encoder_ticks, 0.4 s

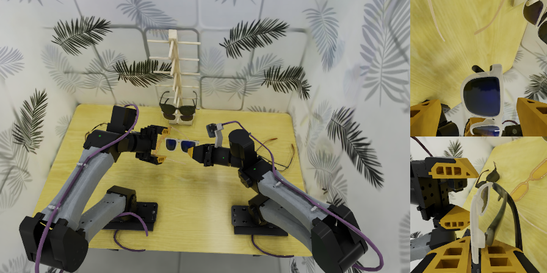R joints 36 45 16 11 -36 44, 163 10 184, 27 93 -25, 49 -35 -80, 5. L joints -11 48 40 -50 31 -92, 190 105 170, 35 -60 -72, 84 -13 52, 68. Camera -195 -49 871, 52 2 -86, 4 -100 0
2458,2563,2231,2174,1636,2554,5,1920,2595,2508,1483,2403,1000,68

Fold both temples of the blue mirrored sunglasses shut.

2458,2563,2231,2174,1635,2554,0,1922,2596,2516,1499,2411,1004,69
